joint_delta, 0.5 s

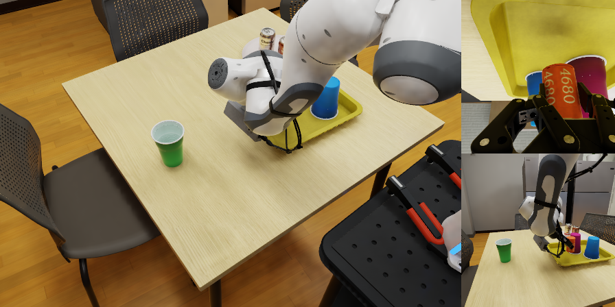R joints 55 47 -38 -111 -21 129 125, 563 34 89, 0 -72 -70, 100 0 0, 46. Camera 2 669 836, 53 -40 -75, -61 -79 -1

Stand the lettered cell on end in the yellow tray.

R500498501494500504500460
